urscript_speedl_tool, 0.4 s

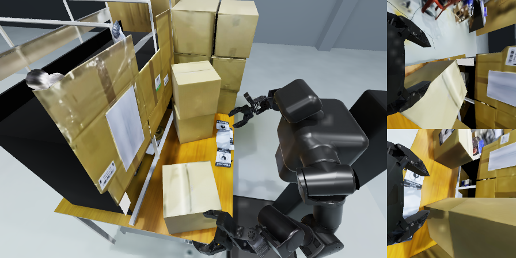R 239 807 850, -81 58 -11, -11 5 99, 103. L 16 795 216, -76 56 32, 41 3 91, 103. Camera 1041, 0 72 70, 100 -1 0

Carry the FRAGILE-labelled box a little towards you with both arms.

speedl(in_tool([0.014, -0.029, 0.037, 0.08, 0.00, -0.29]), a=5) # right
rq_move(0) # right
speedl(in_tool([-0.006, -0.002, -0.003, -0.03, 0.00, 0.23]), a=5) # left
rq_move(116) # left
